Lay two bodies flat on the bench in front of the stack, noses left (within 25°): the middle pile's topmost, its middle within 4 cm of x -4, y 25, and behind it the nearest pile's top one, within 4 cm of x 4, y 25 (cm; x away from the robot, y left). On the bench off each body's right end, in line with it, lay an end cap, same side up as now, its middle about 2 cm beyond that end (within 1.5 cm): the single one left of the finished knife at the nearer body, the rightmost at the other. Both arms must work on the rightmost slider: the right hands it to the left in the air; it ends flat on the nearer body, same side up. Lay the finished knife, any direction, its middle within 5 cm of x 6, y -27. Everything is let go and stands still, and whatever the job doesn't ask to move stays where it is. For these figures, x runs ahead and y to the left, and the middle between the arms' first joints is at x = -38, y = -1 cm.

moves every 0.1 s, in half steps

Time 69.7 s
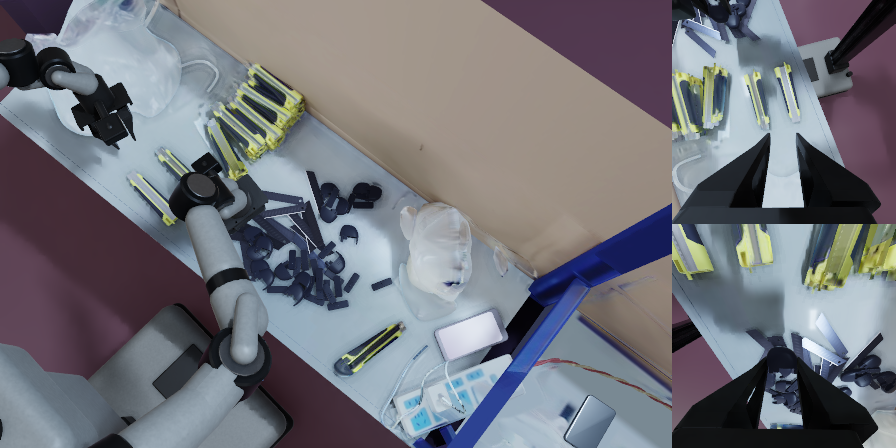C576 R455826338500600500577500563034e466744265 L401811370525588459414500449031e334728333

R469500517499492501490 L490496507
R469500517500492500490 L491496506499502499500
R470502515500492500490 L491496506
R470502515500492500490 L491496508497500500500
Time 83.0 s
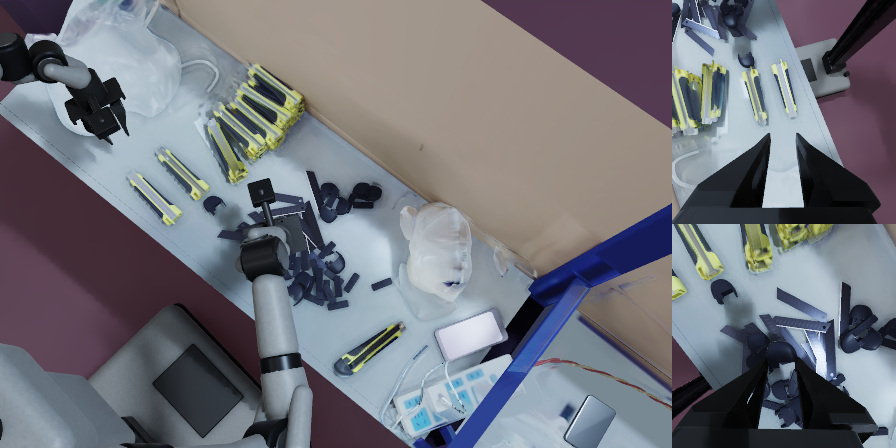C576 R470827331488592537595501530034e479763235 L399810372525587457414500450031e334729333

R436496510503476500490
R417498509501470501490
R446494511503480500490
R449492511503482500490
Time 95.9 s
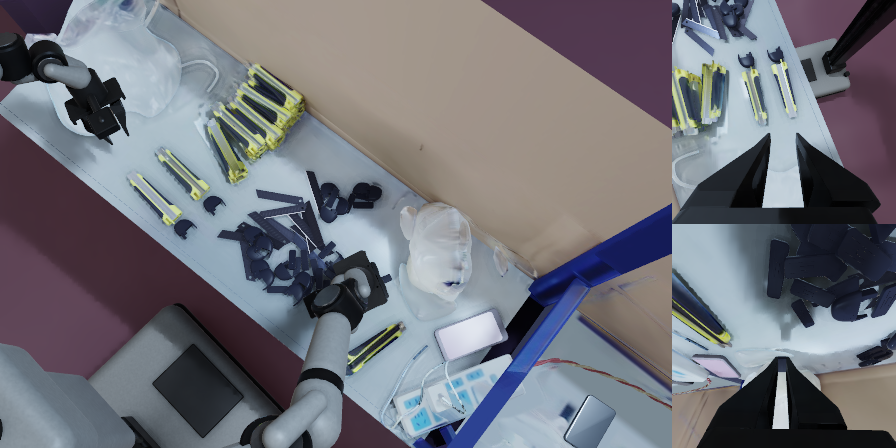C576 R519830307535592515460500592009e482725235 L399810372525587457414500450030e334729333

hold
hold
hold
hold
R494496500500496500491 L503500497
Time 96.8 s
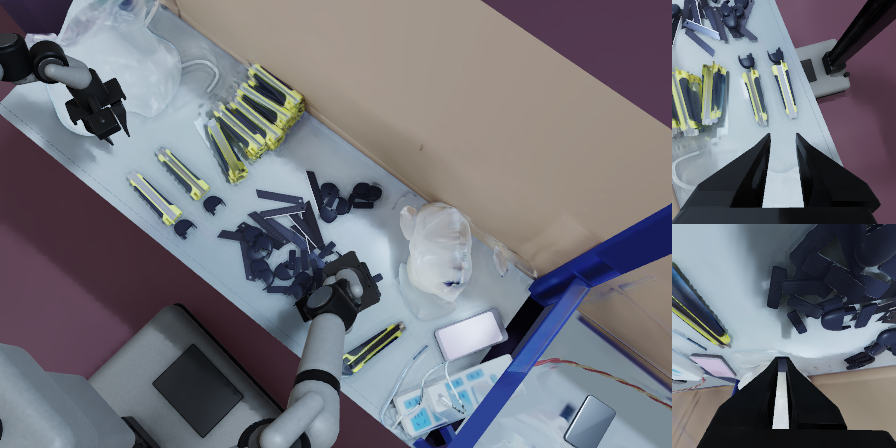C576 R514828307533593517453500588009e482723234 L399810371525587457413500450030e334729333

R479484510501482499491 L513498487
R480484508501482499491 L516500485496502499500
R476486507500482500491 L516502482493502499500
R473486510500480500491 L517502483494500497500
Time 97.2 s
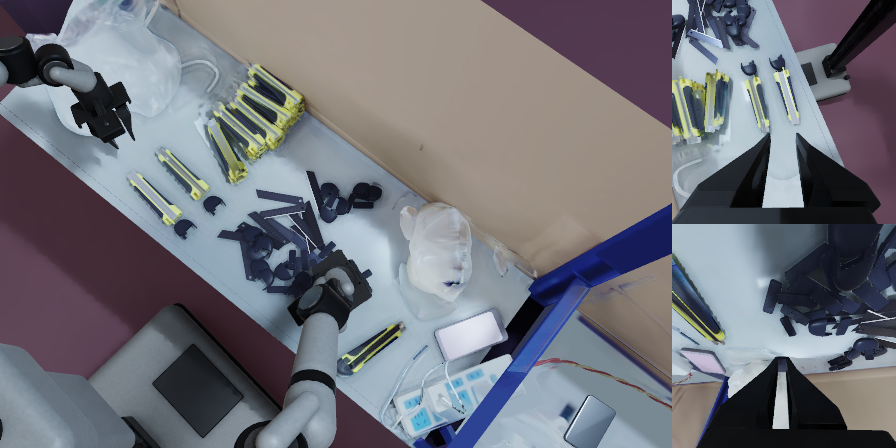C576 R509826308531593521444501583009e481720233 L402810369526585455413500451030e334729333

R473484510503480500491 L514502483
R480486508503484500491 L513502482496502499500
R479490507500484500491 L516498482494502497500
R476490507499482499491 L520498480494502497500
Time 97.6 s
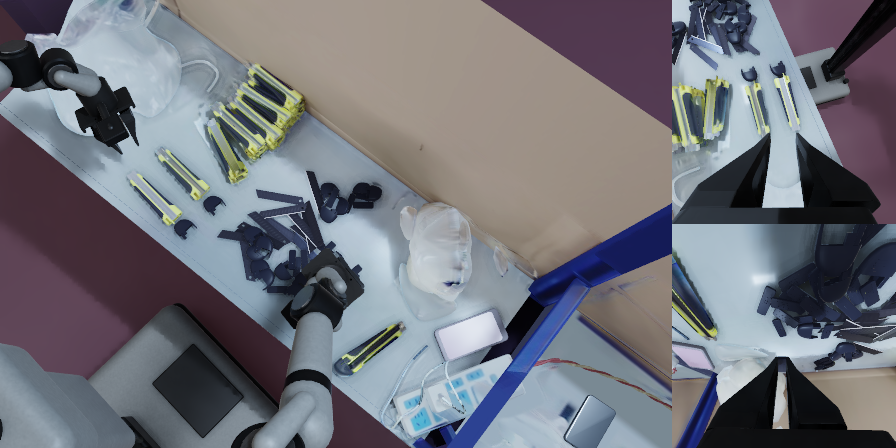C576 R505824309529593524435500576009e481718233 L404811367526584453413500451030e334730333

R469490511500480500491 L524500476494502497500
R469488511501480499491 L526500475494502497500
R476490510501482499491 L520500480
R474492508501482501491 L518498482494502497500
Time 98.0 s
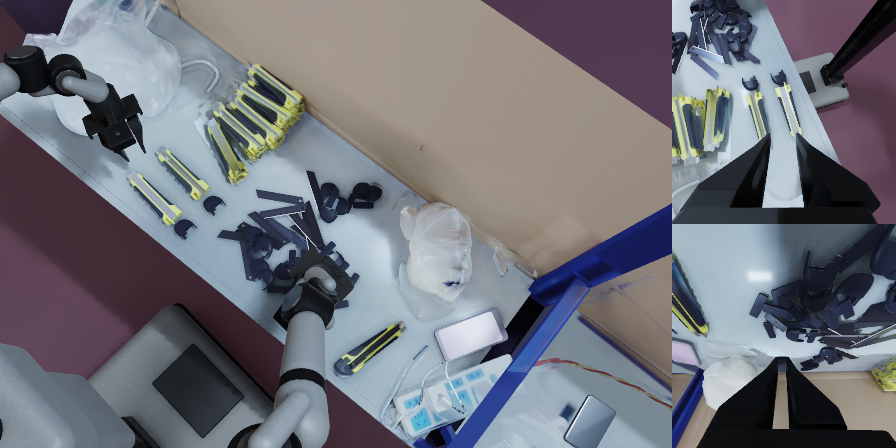C576 R500822310526593527427500569009e480716233 L407811363527582450412499452030e335731333

R473494510500480500491 L521498479494502497500
R467494510500480500491 L524500476494502497500
R465492513500480500491 L523500475494502497500
R472492511500482500491 L520498477494502497500
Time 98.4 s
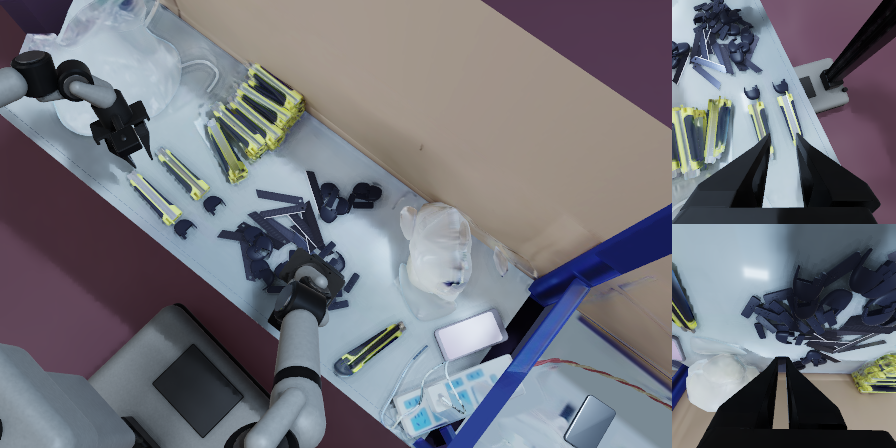C576 R495821311523593530420500560009e479714234 L411811360527581447412499453030e336732334

R472494511500482500491 L521498479494502497500
R469496508500480500491 L521498479494502497500
R465498510501478501491 L523498475494504497500
R466496511500480500491 L523498475494502497500
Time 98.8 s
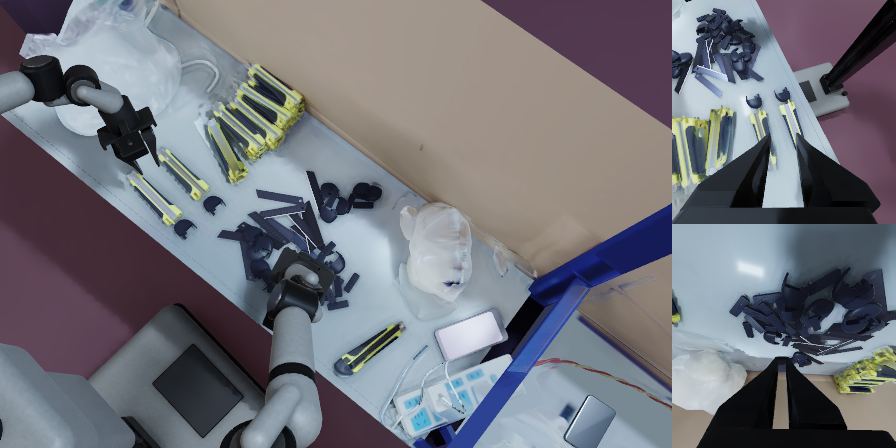C576 R490821312519593532414500551009e479713234 L414811356528579445411499454030e337733334

R472496508500482500491 L521498479496502496500
R467496510500482500491 L521498479494502497500
R469496508500480500491 L521500476494502497500
R465496510500478500491 L524500473494502497500
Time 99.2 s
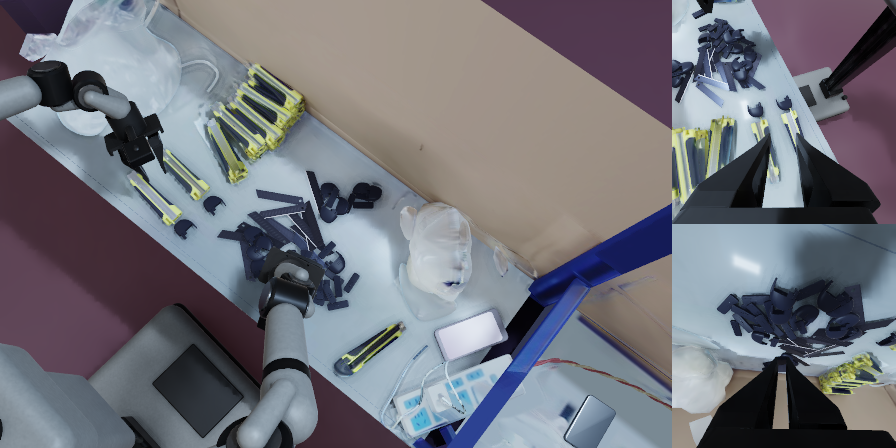C576 R484820313515593534409500541009e478713236 L418811353528577442411499455030e338734334

R465496510500480500491 L523498475494502497500
R470496507500482500491 L521498479494502497500
R470496507500482500491 L521498479494502497500
R469496508500482500491 L521498476494502497500
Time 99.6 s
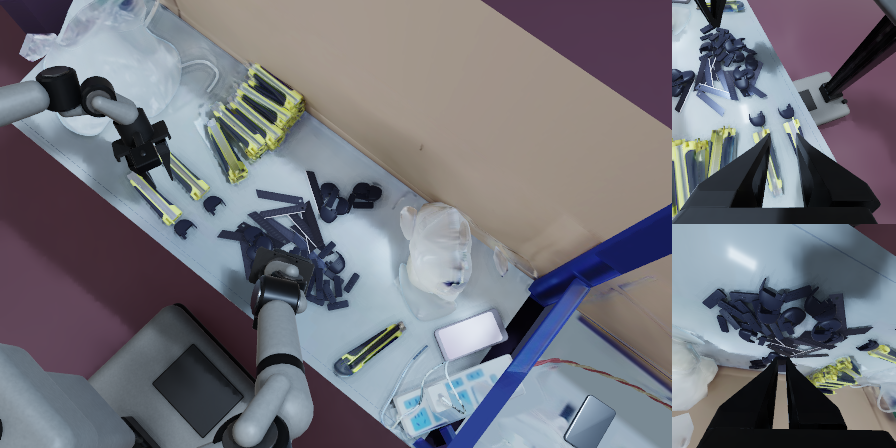C576 R479820315512592536405500531009e477712237 L421811350529575440410499456030e339736335

R465496510500480500491 L523498475494502497500
R463498508500478500491 L524498476493502496500
R470498507500482500491 L521498479496502496500
R470498507499482501491 L519500479494502497500
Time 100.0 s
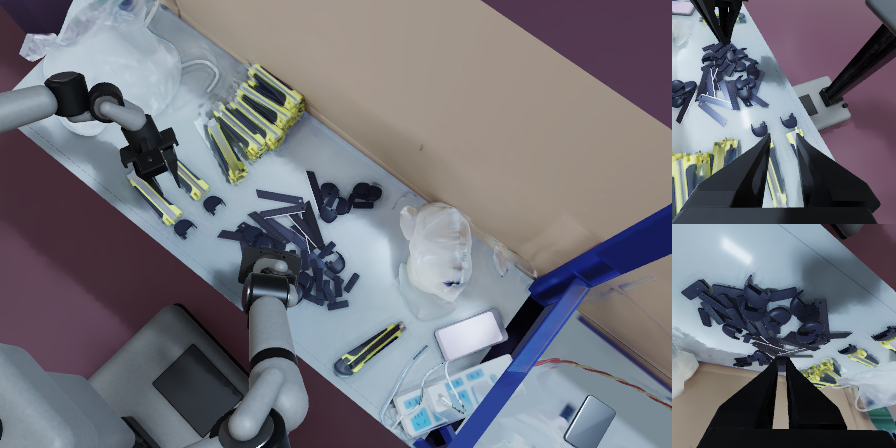C576 R473820316507592537402500520009e476711239 L425811346529572437410499457030e340737335

R469496505499480501491 L520500477494502497500
R467496507499480499491 L523500475494502497500
R467496507499480499491 L523500475494502497500
R467496507500482500491 L520500477494502497500
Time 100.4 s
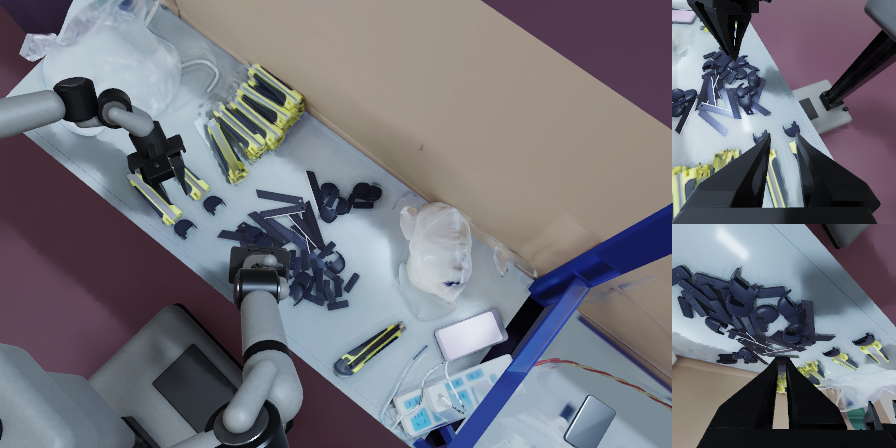C576 R467819317503593538400500508009e475711241 L428811343529570435409499458030e341739335

R470496507500482500491 L521498479494500497500
R469498505500480500491 L520498477494500497500
R465498507500478500491 L523500475494502497500
R465498507500480500491 L523500475494502497500
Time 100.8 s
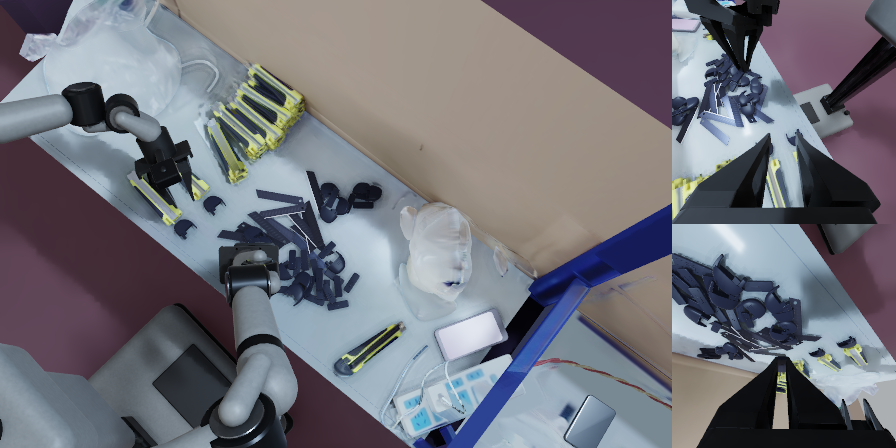C576 R462819318499592538400500497009e474710243 L432811340530568433409500459030e343741336

R470498504499482499491 L520500477494502497500
R472496505499482499491 L517500480
R470496504499482501491 L516500482494500497500
R470498504499482501491 L513500482
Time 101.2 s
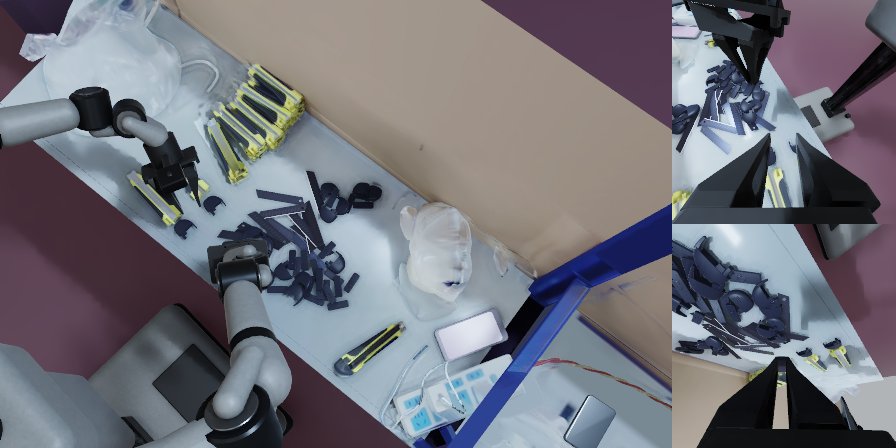C576 R457818319494592538401500486009e473710245 L434811337530566431408500460030e344742336

R473498504499484499491 L513500482
R476498504499484499491 L511500483496502499500
R477498503500486500491 L513500485
R484498501500490500491 L509500489
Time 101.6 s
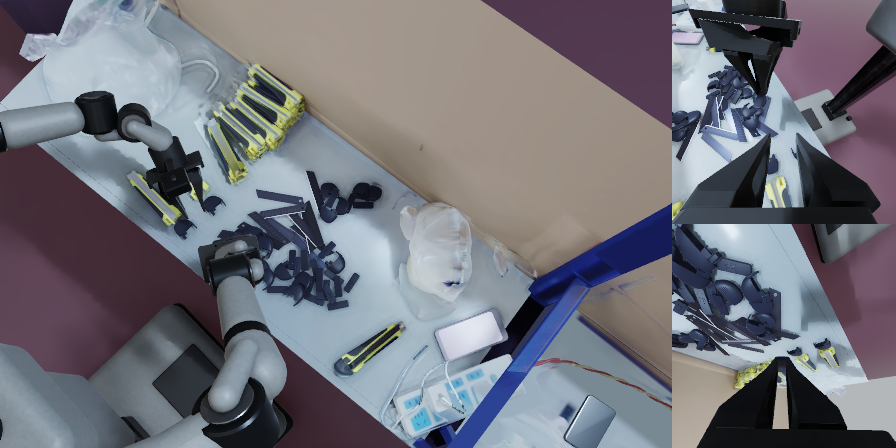C576 R453818320492592537402500478009e472710246 L437811335531565430408501460030e345743336

R486498503499490499491 L506500492
R484498504500490500491 L504502493
R483498503500490500491e501504504 L504502490497500500500
R486498503500490500491 L504502490
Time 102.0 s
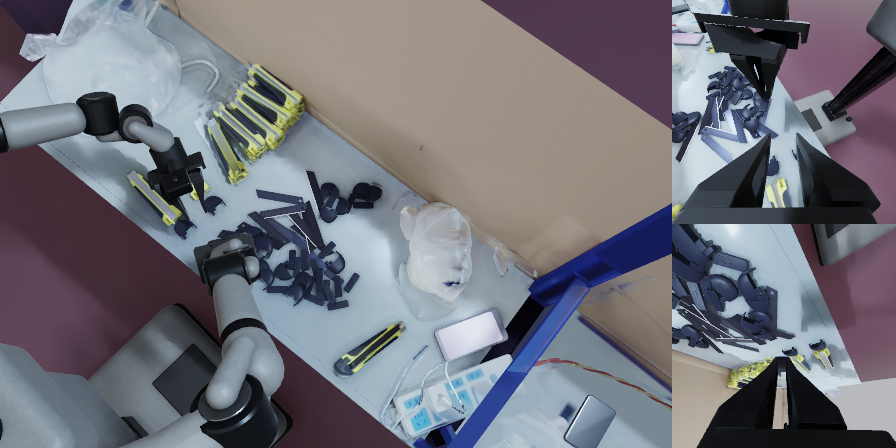C576 R451818320491593536404501473009e471710247 L437811334531564430408500460030e345744336

R484496504500490500491 L504502490
R486498506500492500491 L504500490496500499500
R484498504500492500491 L504500490
R483496506500490500491 L506502492
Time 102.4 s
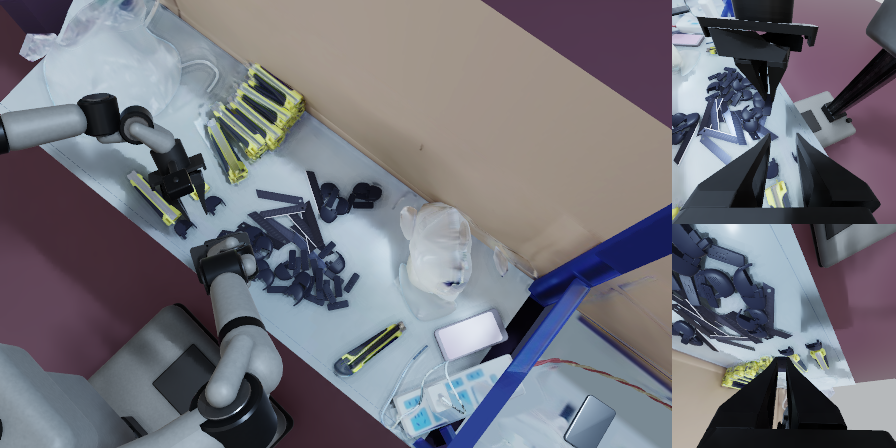C576 R449818320489593536405501470009e471710248 L437811334531564429408500460030e345744336

R483496506500490500491 L506500492
R483496506500492500491 L506500492
R490496504500494500491 L504500493
R487496504499492501491 L506500492
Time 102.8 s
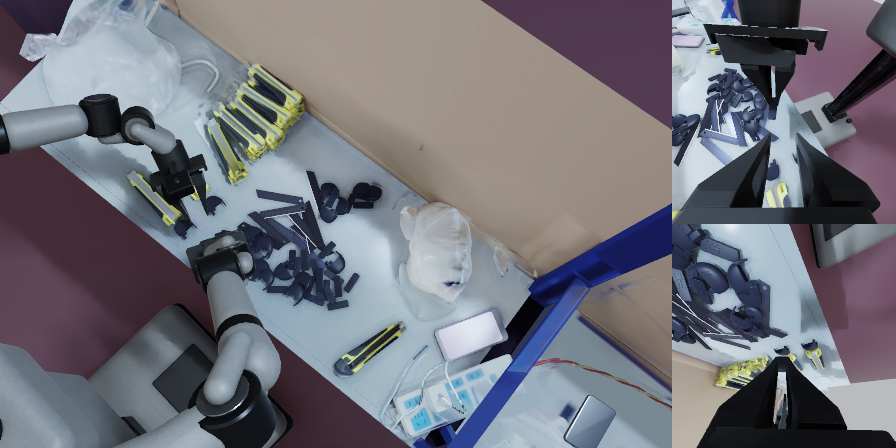C576 R447818320488593535406500467009e471710249 L438811333531563429408500460030e346744336

R486496506499492501491 L507500490499502499500
R484496507500492500491 L507500490
R486496506501492499491 L506500492
R490496504500494500491 L503502494
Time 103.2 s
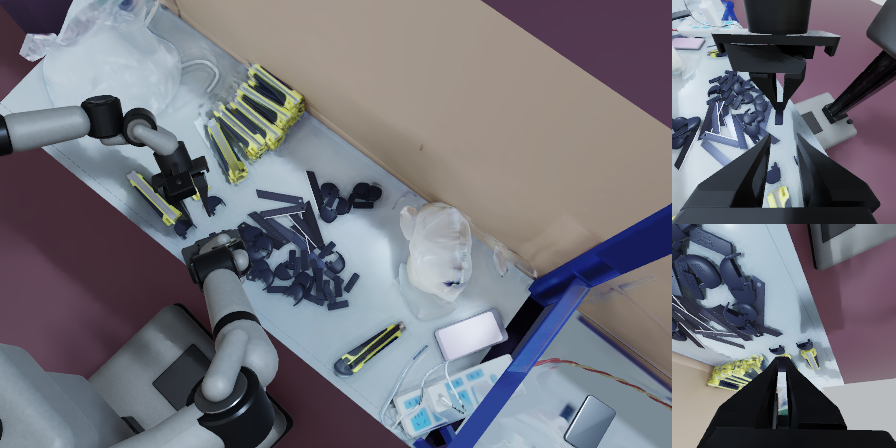C576 R445818321486593535407500463009e470710249 L439811332531563428408500461030e346745336

R496496504 L503502494
R496496504 L501502496
R496498504 L500502494
R496498504 L500502494
R496496504 L500502497
R499496504 L500502497
R497496503
R497496503 L500502494
R499496504 L500502494
R499496504
R497496503
R499496504
R499496504
R497498503
R499496504
